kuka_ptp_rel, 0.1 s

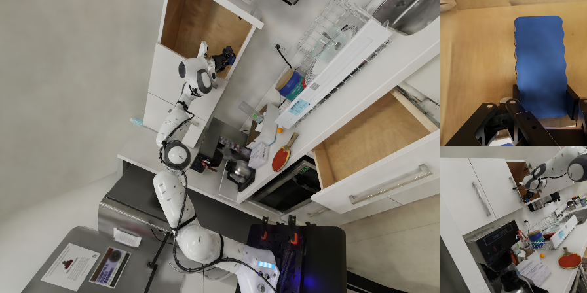R joints -4 39 -9 -54 31 147 148, 915 -125 514, 85 7 -53, 9 -100 1, 49. Camera -12 -769 512, 50 85 -16, 31 -34 -89

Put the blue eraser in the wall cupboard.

PTP_REL {A1 0.06, A2 0.08, A3 -0.04, A4 -0.03, A5 0.11, A6 -0.01, A7 -0.05}
GRIP(61.8)
